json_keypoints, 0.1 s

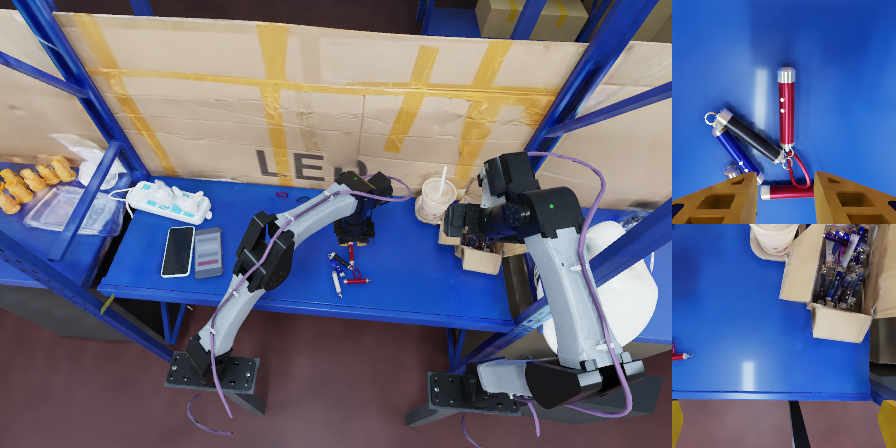R 273 -253 313, 44 1 -90, 0 -100 -1, 93. L 346 -3 86, 4 -1 -100, 10 -99 1, 24. Camera -158 23 967, 53 2 -85, 7 -100 2
{"right": {"points": [220.2, -254.2, 420.9, 273.6, -196.7, 313.9, 273.1, -309.7, 312.7]}, "left": {"points": [340.9, -2.2, 206.1, 348.4, -25.2, 86.5, 343.9, 18.4, 85.9]}}

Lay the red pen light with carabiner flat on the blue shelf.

{"left": {"points": [339.0, -2.5, 194.3, 340.2, -23.0, 74.1, 335.4, 19.9, 74.5]}}
